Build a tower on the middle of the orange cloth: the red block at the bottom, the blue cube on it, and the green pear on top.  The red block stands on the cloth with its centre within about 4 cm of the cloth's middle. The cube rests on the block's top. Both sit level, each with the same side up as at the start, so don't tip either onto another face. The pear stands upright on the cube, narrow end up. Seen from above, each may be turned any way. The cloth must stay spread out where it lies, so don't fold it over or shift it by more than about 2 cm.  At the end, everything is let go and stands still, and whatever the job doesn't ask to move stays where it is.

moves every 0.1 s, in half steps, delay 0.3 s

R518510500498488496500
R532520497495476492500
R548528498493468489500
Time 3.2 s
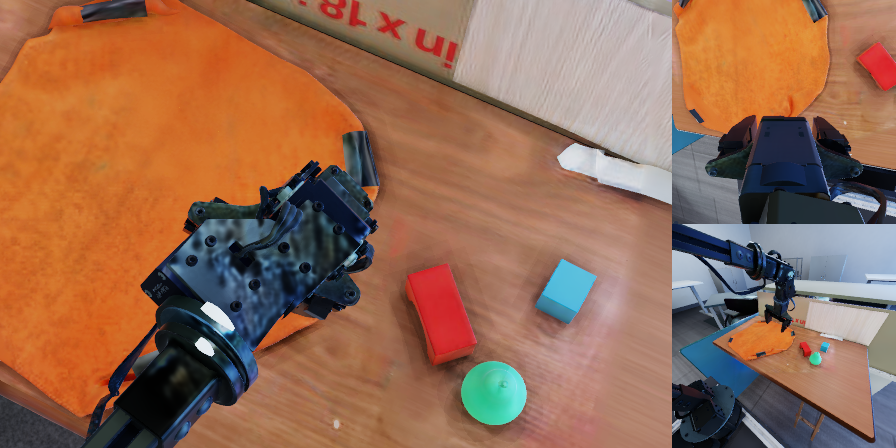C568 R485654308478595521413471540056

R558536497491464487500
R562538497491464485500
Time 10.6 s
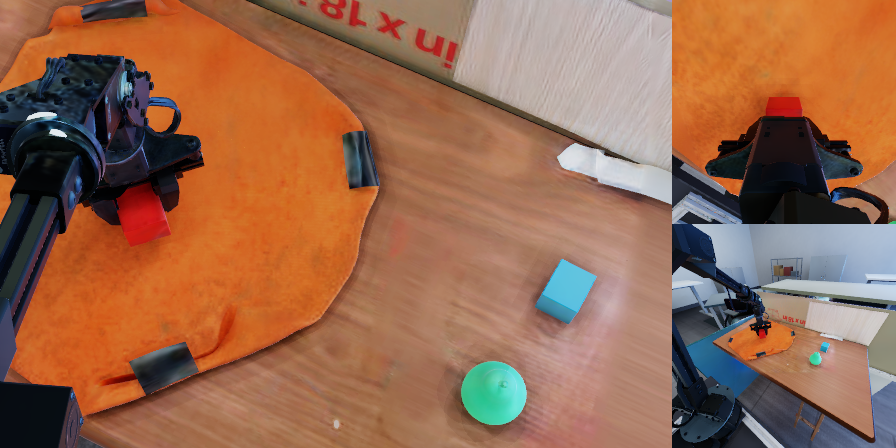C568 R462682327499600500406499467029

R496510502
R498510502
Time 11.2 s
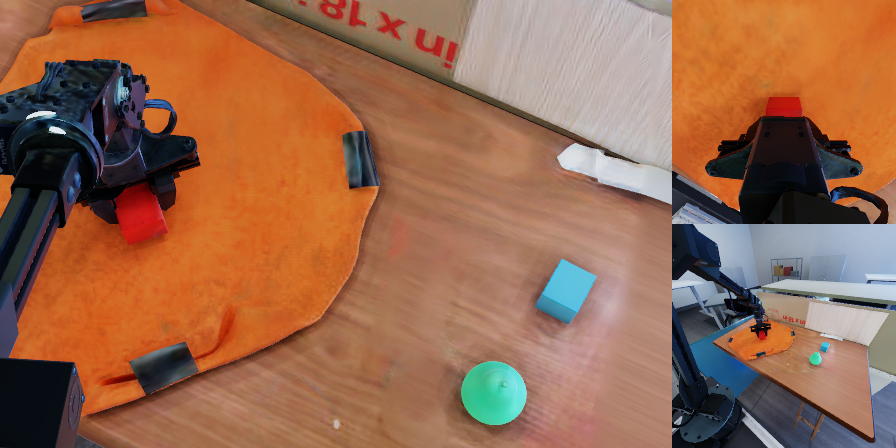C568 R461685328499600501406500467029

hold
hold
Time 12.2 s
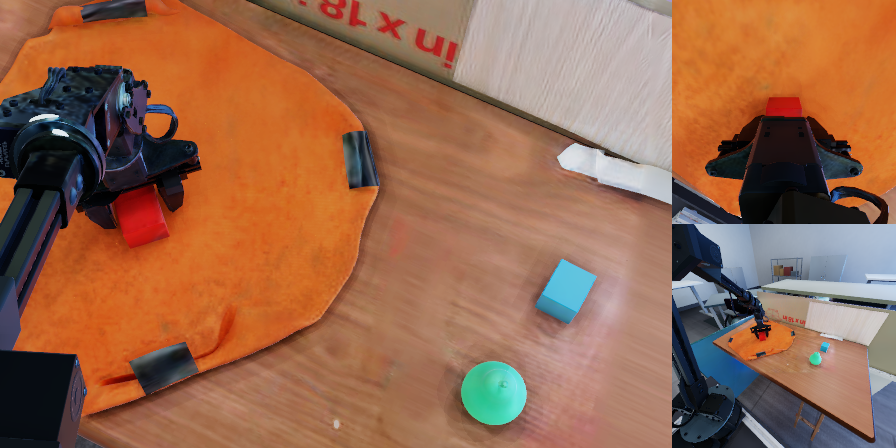C568 R461686328499600501406500467038

R500480500500500500509
R500460500500500500509
R506446499500504500506
R512436501502508500500
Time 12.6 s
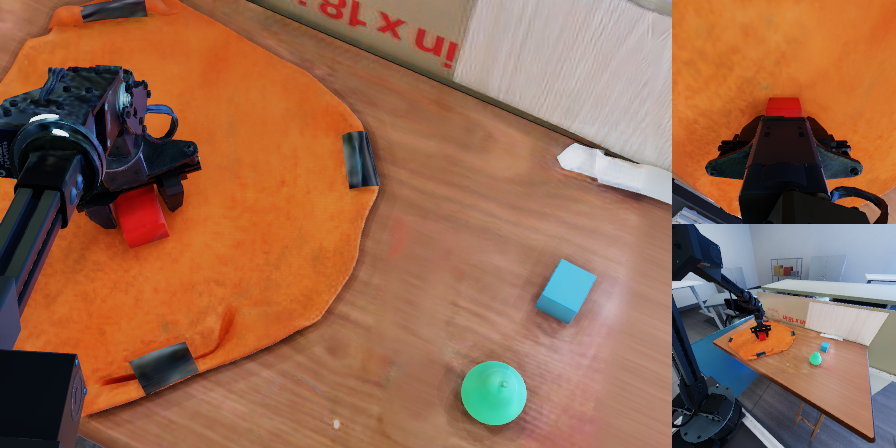C568 R461686328499600501406500467039

R538448497504516500500
R559462491504522500500
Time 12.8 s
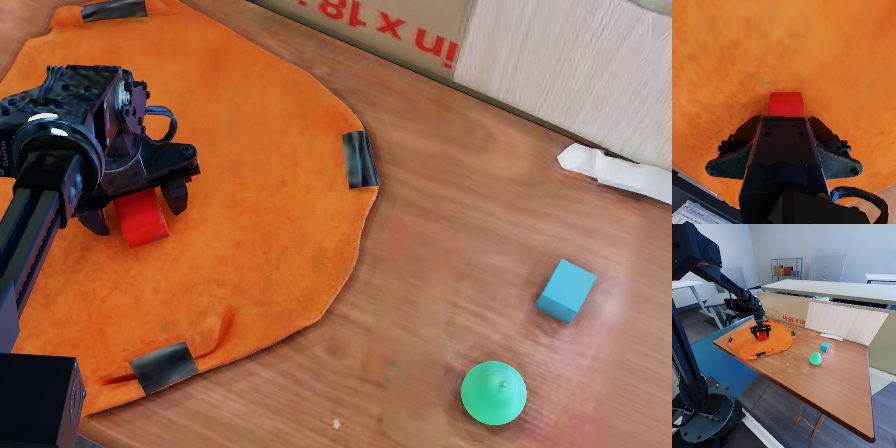C568 R461684327499600498406499467046

R578474484500526500500
R578480483500526500500
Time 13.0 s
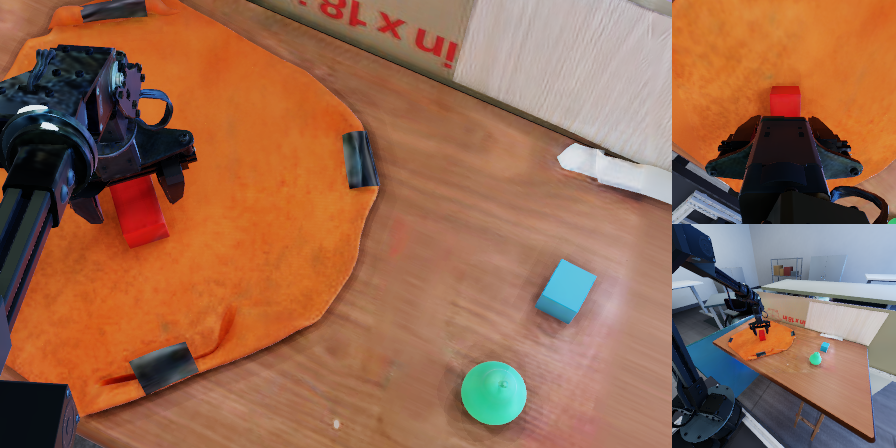C568 R461679327499600499405499469046

R576484484502524498500
R578486484502524498500
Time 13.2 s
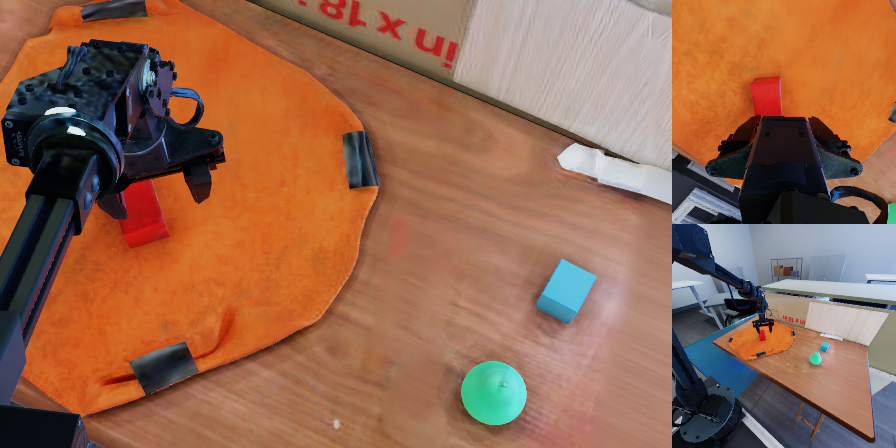C568 R468677326499600499403499477046

R578486483502524500500
R578488483500524500500
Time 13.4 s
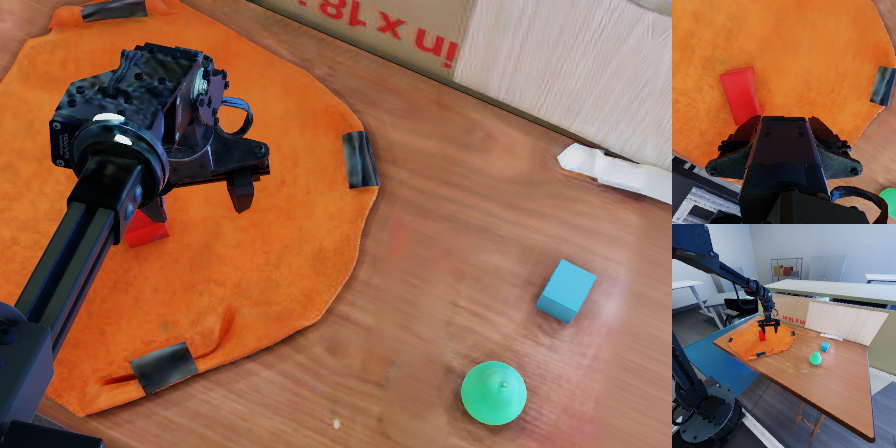C568 R475676325499600499401499485046

R578492481500526500500
R578492483500524500500
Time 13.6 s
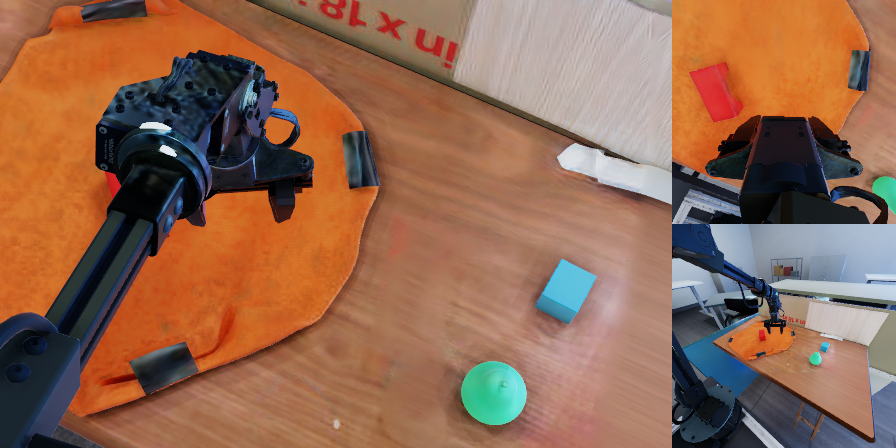C568 R482675324499600500400499494046

R578494481500524502500
R576496480498524502500
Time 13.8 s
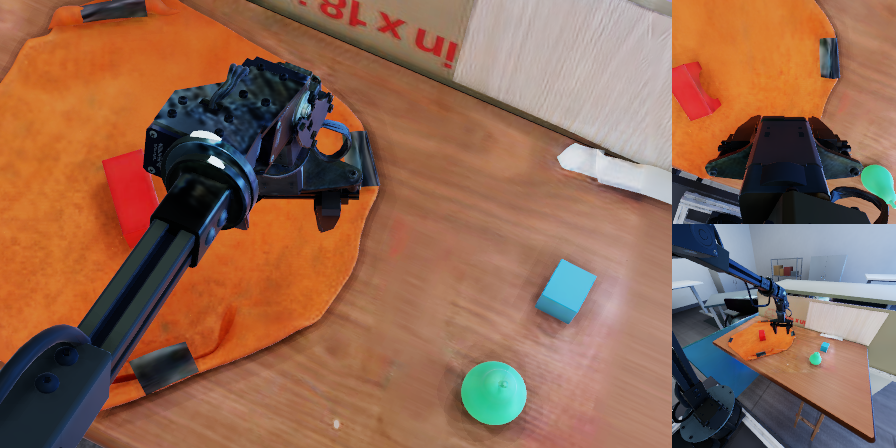C568 R489674322500600501400500502046

R578494479500524500500
R576494480500524500500
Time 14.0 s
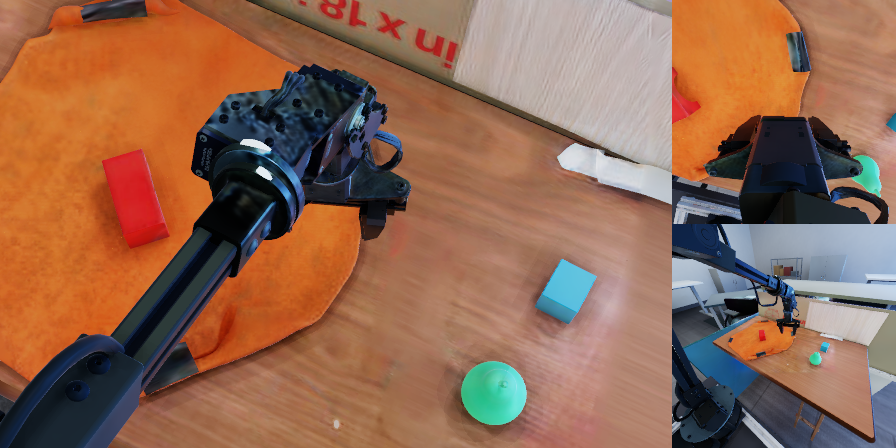C568 R496673321501600502401500510046

R576494478500524502500
R576496480500524502500
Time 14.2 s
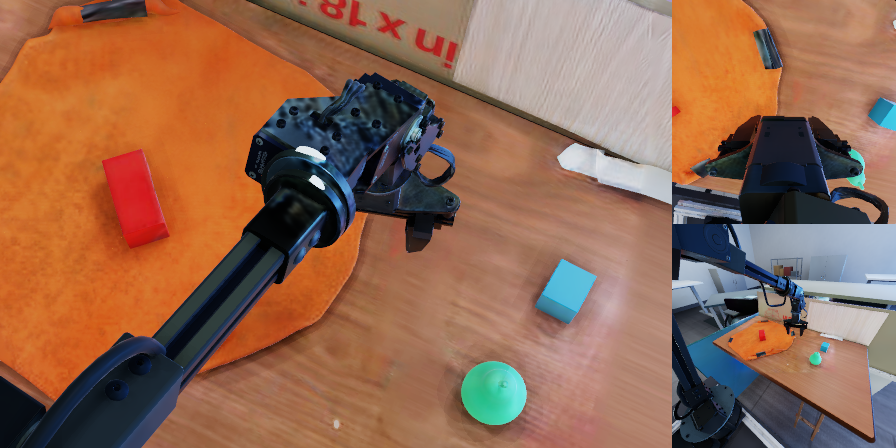C568 R504672320501600502402500518046

R576498478500524502500
R570500480500522502500
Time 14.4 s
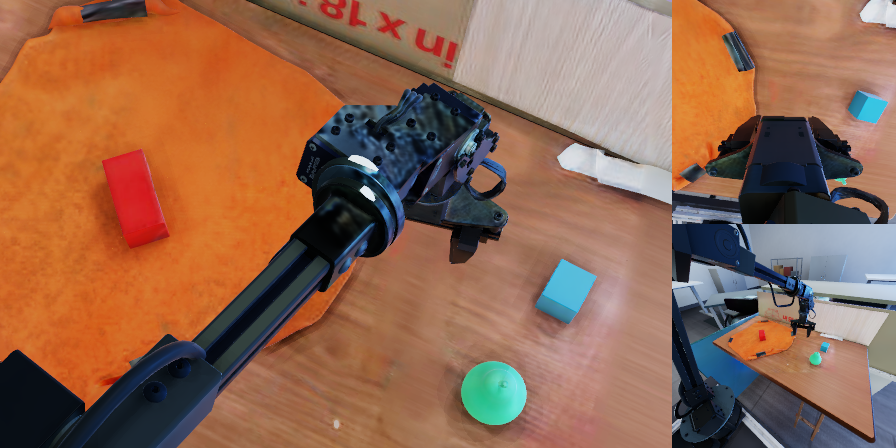C568 R511672318501600502403501526046

R547500486500516502500
R537504487500514502500
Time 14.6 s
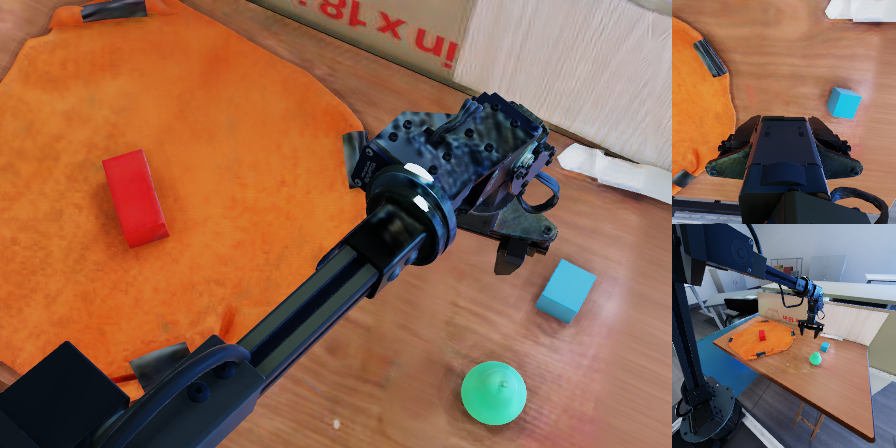C568 R518672317501600502406501533046

R537506489500514502500
R537508487500514502500
